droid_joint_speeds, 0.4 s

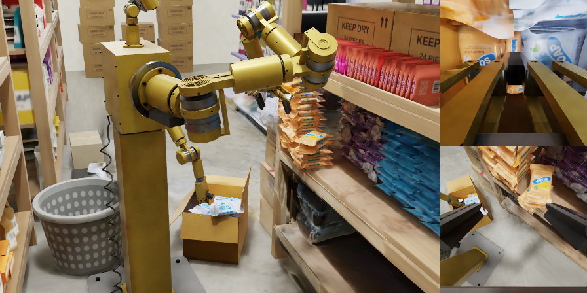R joints 10 61 34 -114 82 110 62, 404 -170 232, 48 30 -82, 54 -84 0, 90. L joints 64 64 -3 -50 -37 32 -36, 357 415 -486, 15 -3 -99, -54 -84 -5, 0. Camera -385 -1592 687, 35 87 -34, 93 -38 0

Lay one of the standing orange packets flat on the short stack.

[0.00, 0.00, 0.00, 0.00, 0.00, 0.00, 0.00, 0.00, 0.00, 0.03, 0.00, 0.02, 0.01, 0.00, -0.01, 1.00]
